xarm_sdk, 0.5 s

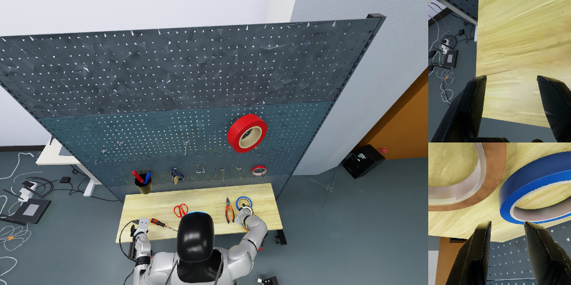R 324 -262 45, 47 -33 -82, 70 71 11, 30. L 221 380 91, 63 47 -61, 5 -81 -58, 47. Camera -91 -58 1198, 63 0 -77, -1 -100 -1
right.set_servo_cartesian([324.4, -261.6, 44.6, 172.2, 34.6, 131.2])
right.set_gripper_position(312)
left.set_servo_cartesian([221.0, 380.3, 90.9, -136.6, -32.6, -23.6])
left.set_gripper_position(488)

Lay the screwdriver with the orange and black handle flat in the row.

right.set_servo_cartesian([314.7, -289.5, 92.0, 172.1, 34.4, 131.4])
right.set_gripper_position(316)
left.set_servo_cartesian([229.3, 362.5, 92.5, -135.8, -16.5, -31.1])
left.set_gripper_position(483)
